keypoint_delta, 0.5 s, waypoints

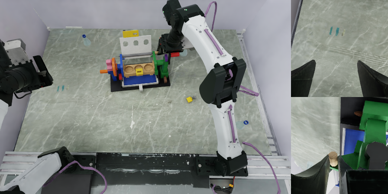R 68 601 487, -12 97 22, 11 23 -97, 14. L -391 521 289, -20 72 66, 96 1 29, 71. Camera 720, 0 92 39, 100 0 0

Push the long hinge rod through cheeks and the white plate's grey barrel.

R511472494495493519498502500 L514521624466457527515451546
